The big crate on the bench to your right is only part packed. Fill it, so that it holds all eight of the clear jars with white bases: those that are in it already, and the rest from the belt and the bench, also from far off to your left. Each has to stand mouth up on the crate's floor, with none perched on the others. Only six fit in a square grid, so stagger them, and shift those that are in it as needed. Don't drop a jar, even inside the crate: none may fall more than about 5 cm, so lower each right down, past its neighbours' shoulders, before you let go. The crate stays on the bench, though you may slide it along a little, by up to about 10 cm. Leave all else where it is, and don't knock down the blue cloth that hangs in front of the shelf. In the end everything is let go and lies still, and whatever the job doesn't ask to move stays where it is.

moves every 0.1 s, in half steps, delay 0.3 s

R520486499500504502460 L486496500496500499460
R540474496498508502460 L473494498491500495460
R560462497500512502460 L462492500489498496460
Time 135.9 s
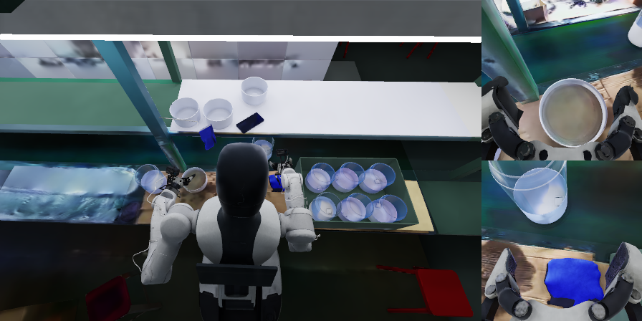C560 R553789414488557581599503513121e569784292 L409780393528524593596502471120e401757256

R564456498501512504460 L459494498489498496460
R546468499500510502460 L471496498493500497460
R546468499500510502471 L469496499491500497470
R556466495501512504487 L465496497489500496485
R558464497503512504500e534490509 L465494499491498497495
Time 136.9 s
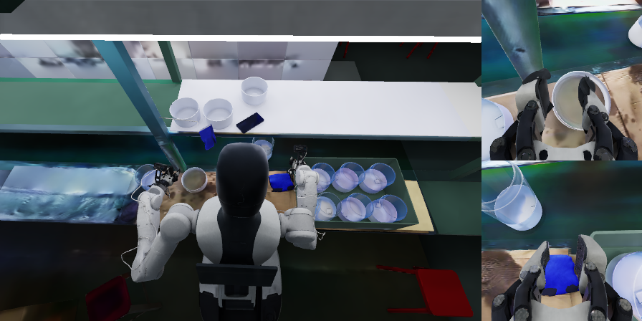C560 R577775412497558582599509497035e577782295 L395777393530535589595487473034e391753259

R568486496499512504500e550478494 L459492496489500496500
R570490495500512502500 L459492496489500496500
R572494495499514504500 L457492497487500494500
R566494494499512506500e531484493 L457492499487500496500
R566492496501512506500e537480490 L457492497487500496500
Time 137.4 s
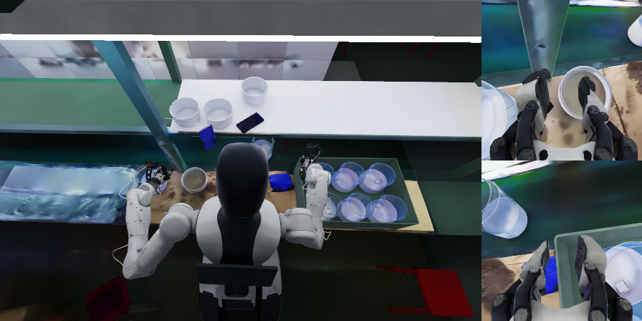C560 R593771411504558581598513486035e585779296 L385774392533542585594479474034e384748262

R576498492499514504500 L455492495487500494500
R568500494499512504500 L457492497489500496500
R568498494501512506500 L457494497489500496500
R572496495501514506500e531480493 L455494495487502494500
R568496496501514506500e537476488 L457496495489502494500
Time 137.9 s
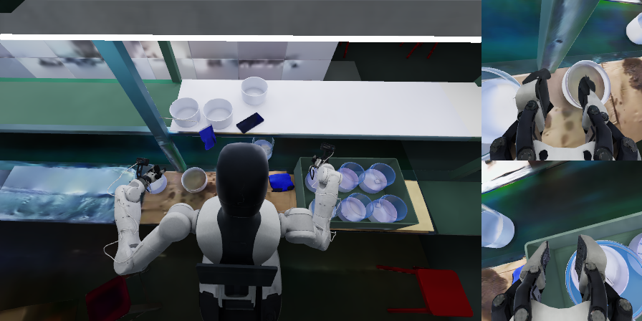C560 R610770410509559580595518475035e591776295 L375772391536549580593471476034e377742266

R568500492499512504500 L455498495489500494500
R571502491499512506500 L454504493487500492500
R568498494501512506500 L457502497487500494500
R566496494501512506500 L459512496489500494500
R570498493501512506500e526480498 L459518494489502494500
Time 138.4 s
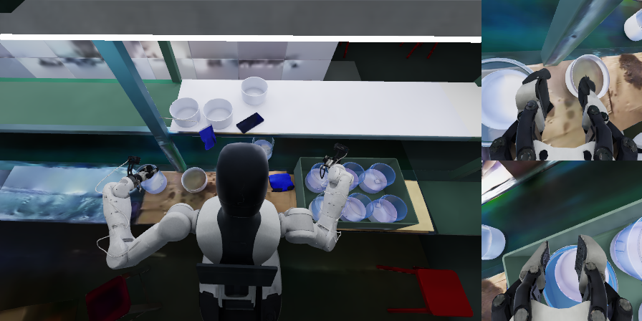C560 R628770408515560579590524464035e597772294 L365771390541554573590461478034e371736272

R566496494503512506500e527478494 L461522494489500494500
R569500491501512504500 L477512497493500497500
R571502491501514506500 L494506499
R568498492501512506500
R566496492503512506500
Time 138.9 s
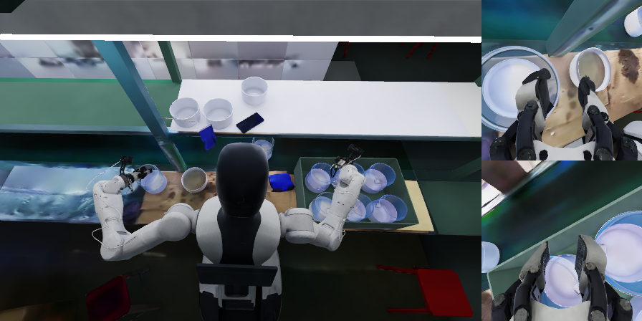C560 R645769406520560578585529456035e601768296 L356774389545558568587455481034e367732277

R571496491503514506500
R564498492503512506500
R566496492503512506500
R571498491505512507500
R566496492505512505500
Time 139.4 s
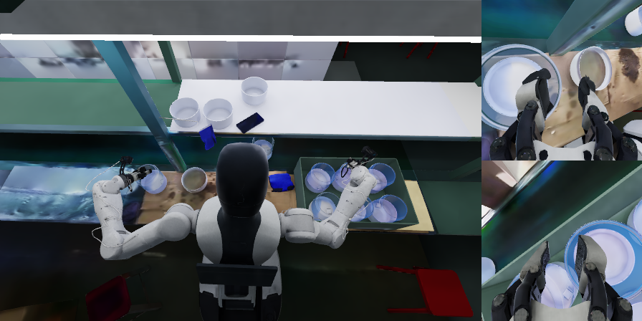C560 R662770404526560576578533447035e604765298 L356774389545558568587455481034e367731278

R566498492503512506500e520478509
R569498491503514506500e522474513
R565500490503512506500
R563500490505512505500
R565500490505512505500
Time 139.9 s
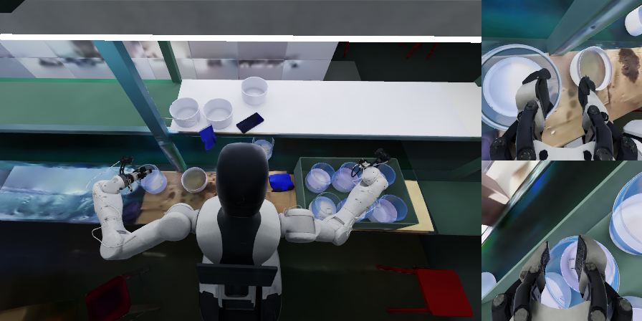C560 R679769402531559574570539440035e608760302 L356774389545558568587455481034e367731278

R559502491505512505500
R536500494503508504500
R528500498502506502500
R530500497502506502500
R530502495502506502500 Le504510499
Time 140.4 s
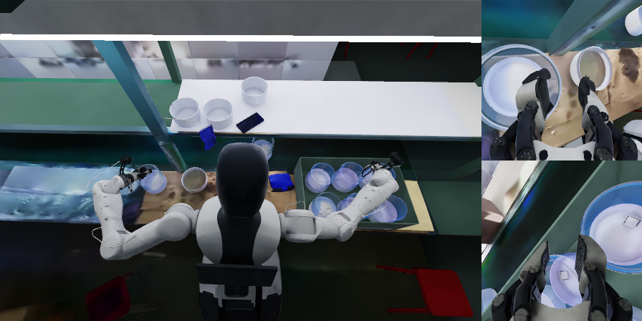C560 R692770399535558573563543435035e612755305 L356774389545558568587455481034e367731278

R524500496502504502500 Le504512499
R520500497
R518500499502504502500
R514500500
R514500498
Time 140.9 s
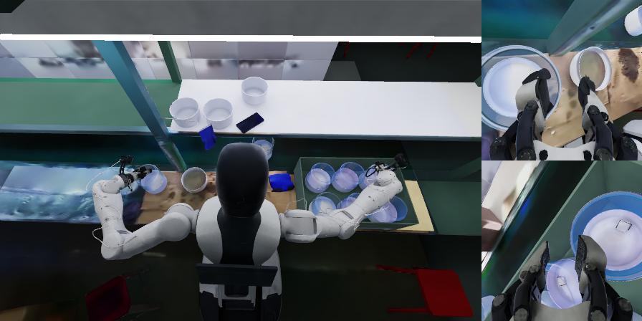C560 R699771398538558572559545433035e613753307 L356774389545558568587455481034e367732278

R514498498502502502500
R512498498
R506500501
hold
hold
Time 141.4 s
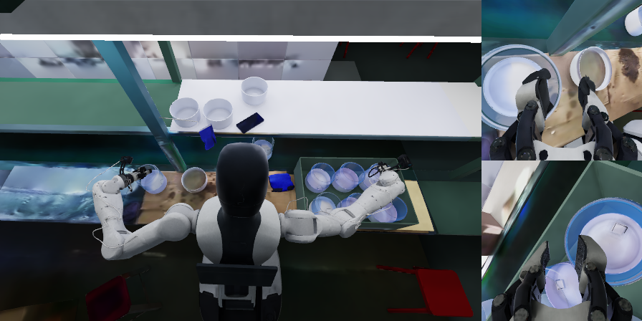C560 R702771397539557572557547432035e614751308 L356774389545558568587455481034e367733278

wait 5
R503522518 L506514501
R504546536 L512528502502500500500
R502554536 L516530502
R499550531 L516530502504500499500
R500544524 L517530503
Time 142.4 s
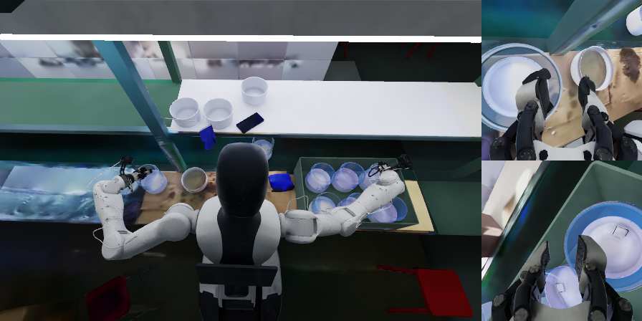C560 R704775401539556573557547433035e614750311 L357777389544558568587455481034e368734278

R497540519 L516528502
R498524510 L510514502
R497510505 L509512505
L509514507
L509516507
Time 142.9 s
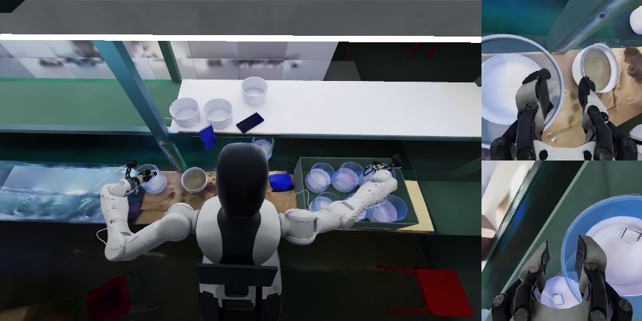C560 R704784406539557572557547433035e613748316 L360784389544557569587455481034e369736277

L507514505
L505512505
L505512503
L505512503
L505510503
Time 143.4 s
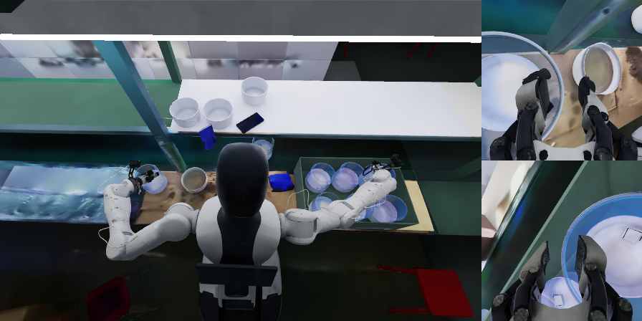C560 R703785406539557573557547433035e613748317 L362787390545557569587456480034e369738277

L503504504
hold
hold
hold
R500500500500502500466 L498500500502500500465
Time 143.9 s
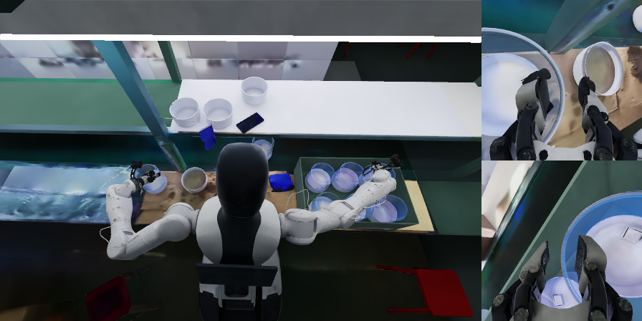C560 R703785406539557572557547433035e613748317 L363789391545557569587455480034e369738278

R500500500500502500466 L500500500502500500465
R500500502500500500478 L500500500500500500478
R502500500500500500495 L500500500500500500494
R502498500500500500495 L500500500500500500494
R500500500500500500495 L500500500500500500494
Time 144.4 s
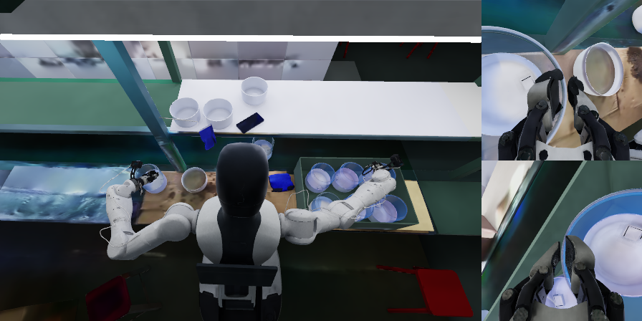C560 R703785406539557572556547432006e613749317 L363789391545556569587455480007e370739278

R501492496 L500488500
R503484491 L500476500
R512490472502500502495 L515452494502508502494
R518496457 L530438485503518504494
R520504446504502501495 L538432482501522506494
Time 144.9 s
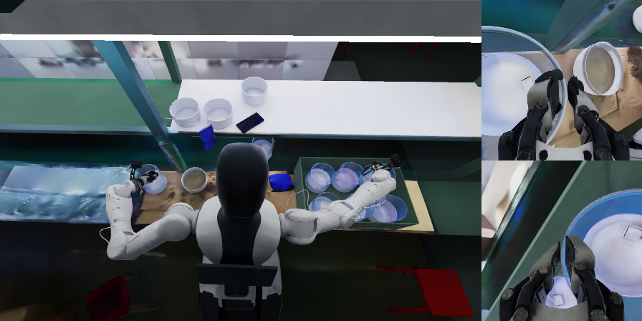C560 R703785406539557572556547432006e613749316 L363789390545557569587455481007e369738277

R513502466 L524454488501514506494
R507504483 L528458487503514504494
R503506493 L539452478501518504494
R503508493 L545442477503520506494
R503508493 L530460485503512504494
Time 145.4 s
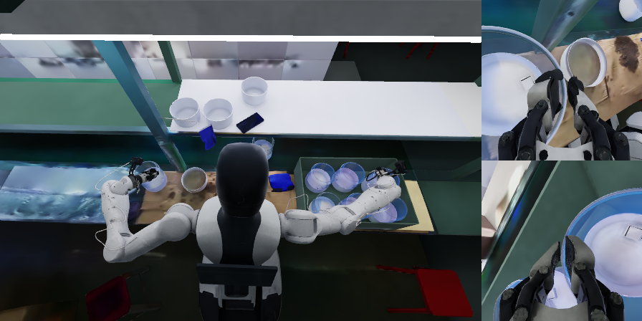C560 R706785397539556573555549433006e614750311 L369777386551559563585458470007e369734275

R501508494 L534468483502512502494
R501508496 L547464477500516502494
R501506496 L549460478503518504494
R499506496 L552466480502518502494
R500506498 L559470477502520500494
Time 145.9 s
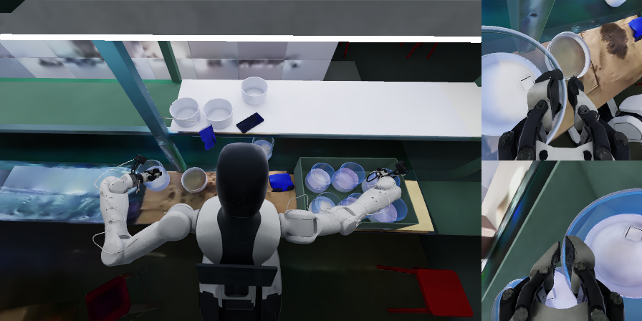C560 R707785397539555574556550434006e614750311 L379767381558560555582460458007e369732273

R500506498 L557474479502518502494
R500506498 L560482481502518502494e496476490
R500506498 L566486480502518500494e495472493
R500506498 L564490482500518498494
R500506498 L564490484502518498494
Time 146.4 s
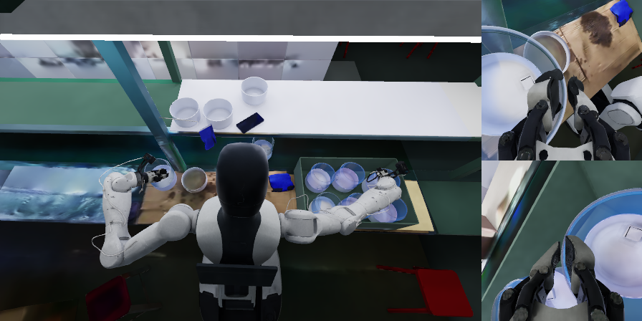C560 R707785396539555574556550433006e614750311 L392760376565561546575462445007e369730271

R500506498 L570492483502520498494
R500506498 L566494484502518498494
R500506498 L566496484502518498494
R500506498 L570496483502520498494
R498506498 L567496486502518500494
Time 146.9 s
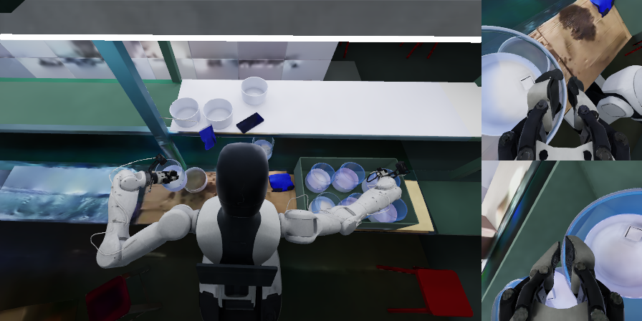C560 R707785396539555574556550433006e614750311 L408758371572560535565462434007e368727271

R498506498 L567496486502518500494
R500506498 L571496485502520498494e487484522
R500506498 L565498486502518498494
R500506498 L564502484500516498494
R498506498 L570500483500518498494
